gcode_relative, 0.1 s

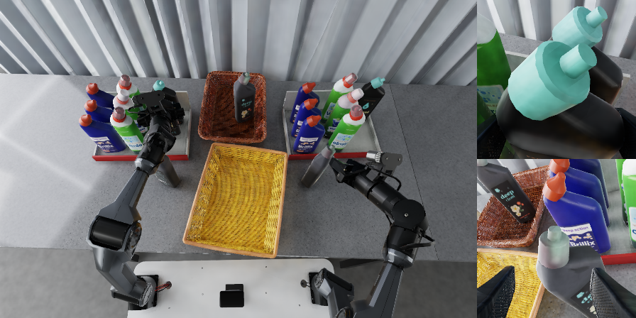R 304 -305 255, 81 34 -48, 12 -89 -43, 57. L 545 235 190, 82 24 -51, 27 -96 -1, 81. Camera -4 -8 926, 44 -1 -90, -2 -100 1

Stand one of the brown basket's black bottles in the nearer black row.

T1 G91 G1 X0.0 Y0.0 Z0.0 A0.0 B0.0 C0.0 S56.1
T2 G91 G1 X-0.4 Y0.4 Z-3.9 A0.0 B0.0 C0.0 S40.5
